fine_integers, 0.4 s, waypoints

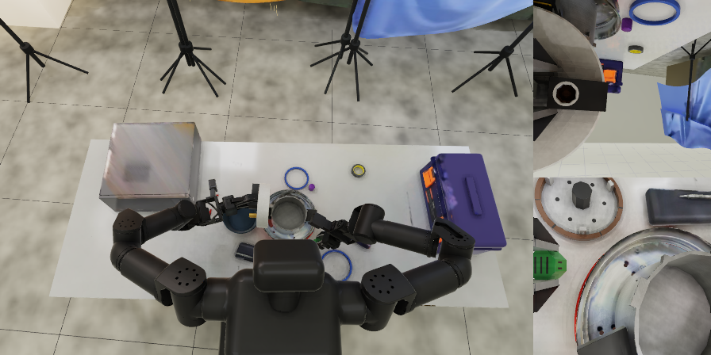R 242 -171 97, -3 39 -92, 93 -34 -17, 28. L 381 100 202, 30 -95 -4, 8 -2 100, 34. Camera -19 35 1404, 38 1 -92, 3 -100 0
24202,-17053,9654,-22985,-15564,-2886,2757,38143,10009,20233,15863,3033,1745,3432

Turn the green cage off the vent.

24617,-18101,6631,-24717,-17595,-863,0,38146,10013,20232,15862,3034,1746,0
